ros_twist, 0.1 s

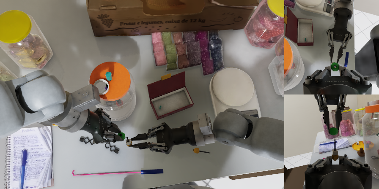R 246 59 113, 7 97 -23, 97 -12 -20, 17. L 259 87 180, -18 -47 -86, -97 -5 23, 22. Camera 100 53 980, 32 -6 -95, -17 -99 0

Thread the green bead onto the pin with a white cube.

right_twist: {linear: {x: 0.000, y: 0.000, z: 0.000}, angular: {x: 0.00, y: 0.00, z: 0.00}}
right_gripper: {position: 0.002}
left_twist: {linear: {x: 0.006, y: -0.062, z: -0.009}, angular: {x: 0.00, y: 0.00, z: 0.00}}
left_gripper: {position: 0.011}
